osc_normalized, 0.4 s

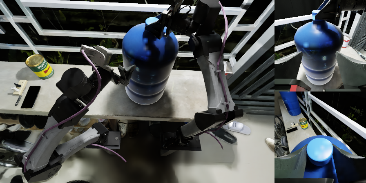R 348 -17 513, 50 87 -1, 87 -50 -2, 57. L 190 85 466, 80 -58 14, -59 -81 0, 87. Camera -163 34 870, 49 0 -87, 2 -100 2

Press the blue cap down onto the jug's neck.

[-0.063, -0.019, 0.179, 0.075, -0.090, 0.002, -1.00, 0.000, 0.000, 0.000, 0.000, 0.000, 0.000, -1.00]
